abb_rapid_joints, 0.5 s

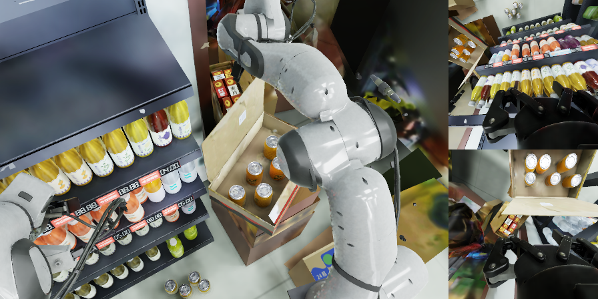R joints 12 35 -15 -79 16 117 -49, 741 -248 -250, 8 10 -99, -65 76 2, 88. L joints 3 -63 8 -161 3 127 7, 349 333 -76, 49 -1 -87, 1 100 0, 89. Camera -12 47 660, 47 -14 -87, -29 -96 0
T_ROB_R: MoveAbsJ [11.8,34.9,-15.0,-79.0,16.0,117.1,-48.9], vmax, fine, tool0;
T_ROB_R: g_MoveTo 88.5;
T_ROB_L: MoveAbsJ [3.3,-63.4,8.5,-160.8,3.3,126.5,7.0], vmax, fine, tool0;
T_ROB_L: g_MoveTo 88.8;

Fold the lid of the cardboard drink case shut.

T_ROB_R: MoveAbsJ [11.7,36.2,-14.4,-84.8,16.4,123.6,-50.8], vmax, fine, tool0;
